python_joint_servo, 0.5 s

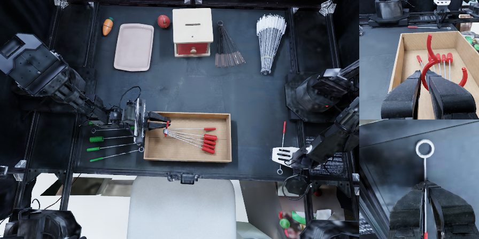R joints 63 2 45 0 41 -18, -241 -348 12, -1 -1 -100, 16 99 -1, 0. L joints -38 24 57 -40 -78 6, -139 75 95, 0 -100 -10, -100 0 1, 5. Camera -312 20 831, 25 2 -97, 4 -100 -1
right.servo_j([1.098, 0.042, 0.794, -0.001, 0.715, -0.319])
right.gripper.move(0.000)
left.servo_j([-0.659, 0.424, 0.989, -0.698, -1.369, 0.107])
left.gripper.move(0.005)

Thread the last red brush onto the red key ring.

right.servo_j([1.036, -0.079, 0.731, -0.003, 0.878, -0.340])
left.gripper.move(0.000)
